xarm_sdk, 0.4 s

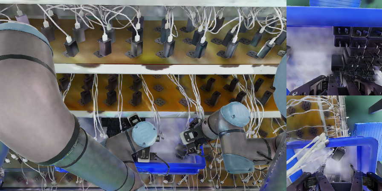R 391 -183 -96, 30 31 -90, -95 17 -25, 64. L 438 -7 -146, 52 0 -85, 2 100 2, 15. Camera -110 6 661, 71 -2 -70, -1 -100 1
right.set_servo_cartesian([390.7, -182.7, -96.0, -164.3, 20.0, -94.6])
right.set_gripper_position(616)
left.set_servo_cartesian([438.0, -7.3, -146.1, 178.9, 31.3, 178.1])
left.set_gripper_position(146)

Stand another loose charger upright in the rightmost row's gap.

right.set_servo_cartesian([390.8, -182.6, -95.9, -164.3, 20.0, -94.6])
right.set_gripper_position(620)
left.set_servo_cartesian([438.4, -3.1, -146.4, 179.0, 31.3, 178.1])
left.set_gripper_position(0)
